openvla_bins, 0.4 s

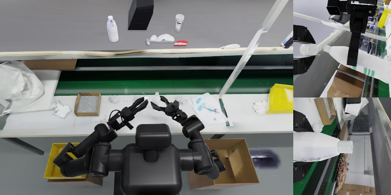R 57 19 1240, -75 -44 49, 65 -64 41, 61. L -10 20 1119, 77 -61 19, -55 -49 68, 27. Camera 1263, 2 -52 -85

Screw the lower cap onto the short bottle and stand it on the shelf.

123 130 123 128 128 128 46 145 115 121 174 118 117 0
